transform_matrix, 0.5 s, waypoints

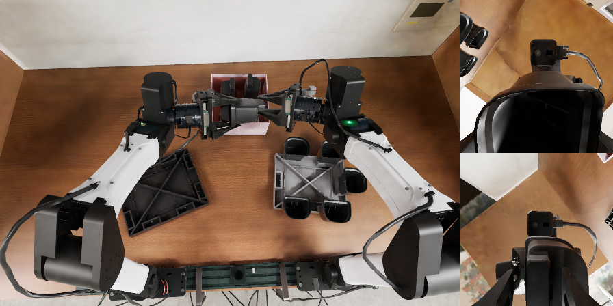R 400 -66 269, 33 91 -24, -59 0 -80, 32. L 383 1 262, 14 -97 -18, 61 -6 79, 61. Camera 66 22 794, 37 -1 -93, -4 -100 -1
right matrix: 0.733 -0.594 0.332 0.400 -0.409 0.004 0.912 -0.066 -0.543 -0.805 -0.240 0.269; gripper: 0.032
left matrix: 0.783 0.607 0.138 0.383 0.218 -0.060 -0.974 0.001 -0.583 0.793 -0.179 0.262; gripper: 0.061

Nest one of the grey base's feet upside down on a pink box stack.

right matrix: 0.722 -0.602 0.340 0.400 -0.419 0.010 0.908 -0.066 -0.550 -0.798 -0.245 0.265
left matrix: 0.782 0.607 0.140 0.384 0.221 -0.060 -0.973 0.001 -0.582 0.793 -0.181 0.262; gripper: 0.054
